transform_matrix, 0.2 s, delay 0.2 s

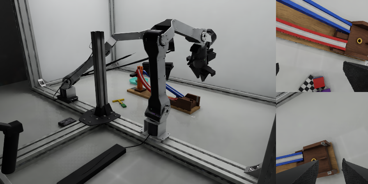R 351 -319 200, 47 7 -88, -32 -92 -25, 32. L 316 -104 167, 26 -4 -97, 19 -98 9, 88. Camera -594 -693 500, 72 59 -36, 63 -78 0
right matrix: 0.822 -0.318 0.473 0.351 -0.395 -0.916 0.072 -0.319 0.410 -0.246 -0.878 0.200; gripper: 0.032
left matrix: 0.948 0.187 0.258 0.316 0.204 -0.978 -0.041 -0.104 0.245 0.092 -0.965 0.167; gripper: 0.088

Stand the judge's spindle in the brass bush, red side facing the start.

right matrix: 0.786 -0.421 0.452 0.319 -0.451 -0.891 -0.047 -0.355 0.422 -0.167 -0.891 0.203
left matrix: 0.947 0.233 0.219 0.280 0.242 -0.970 -0.016 -0.131 0.209 0.068 -0.975 0.137
